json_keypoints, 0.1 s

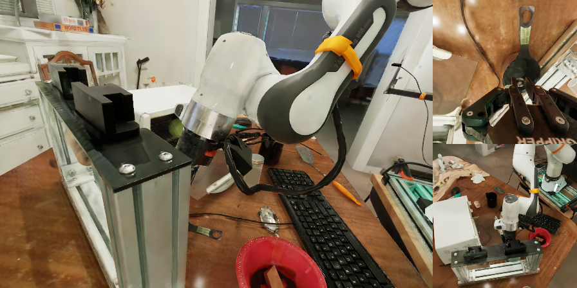R 638 306 69, 21 28 -94, -15 96 25, 17. Camera 466 588 384, 28 -85 -45, -93 -36 11
{"arm": {"points": [613.0, 272.8, 181.6, 641.0, 288.7, 64.5, 635.3, 324.1, 73.8]}}

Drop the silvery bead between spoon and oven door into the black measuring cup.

{"arm": {"points": [615.7, 274.2, 183.7, 640.7, 297.7, 68.3, 637.4, 316.9, 73.2]}}
